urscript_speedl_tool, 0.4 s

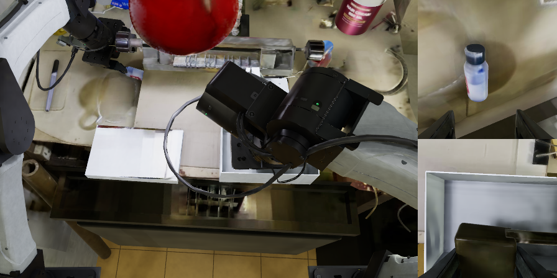R 87 502 207, 1 95 32, 100 -2 3, 42. L -186 639 481, 33 93 16, 30 -26 92, 49. Camera 705, 1 91 40, 100 -1 0

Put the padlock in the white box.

speedl(in_tool([-0.029, -0.001, 0.082, 0.08, -0.57, 0.03]), a=5) # right
rq_move(171) # right
speedl(in_tool([0.003, -0.008, 0.080, 0.03, 0.01, 0.02]), a=5) # left
rq_move(128) # left
